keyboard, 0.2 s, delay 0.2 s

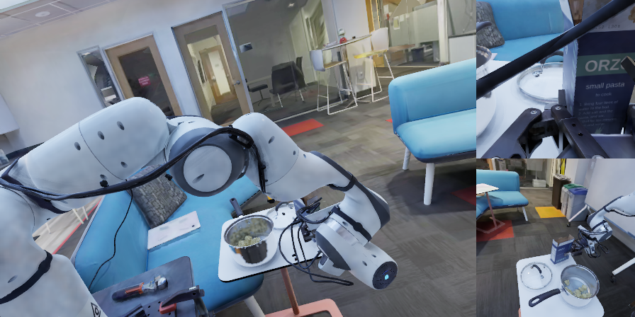R 92 547 786, -25 14 96, 97 2 25, 44. Camera 624, -9 32 94, 96 28 0

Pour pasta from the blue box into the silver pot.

> f1 s1 x1
